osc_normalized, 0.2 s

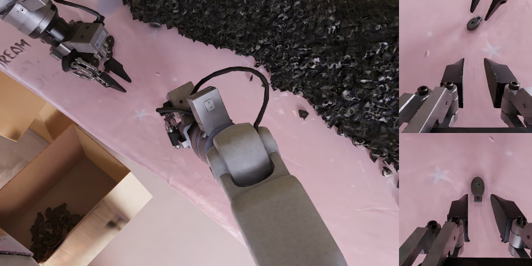R 491 91 17, 29 65 -70, 91 -40 0, 27. L 479 198 44, 19 -72 -67, -97 -25 0, 23. Camera 88 -255 973, 37 27 -89, 58 -81 0

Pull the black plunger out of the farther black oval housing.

[0.001, 0.000, -0.036, 0.000, 0.000, 0.000, 0.48, 0.000, 0.000, 0.000, 0.000, 0.000, 0.000, 0.55]
